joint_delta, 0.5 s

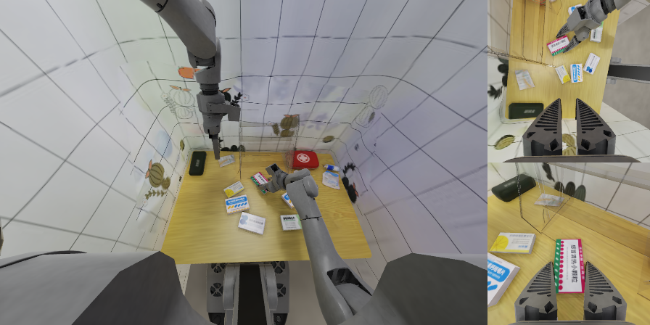R joints -66 4 -9 -114 -51 -55 55, 446 -89 21, 44 31 -85, 58 -82 0, 79. L joints -82 10 151 -95 -86 38 -52, 434 141 305, -22 4 -98, -97 -15 21, 36. Base. Head 0 53. Camera 53 25 745, 60 1 -80, 1 -100 0

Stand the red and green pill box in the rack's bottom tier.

R498501500501500503499488 L500500500500500500500501 B500500500
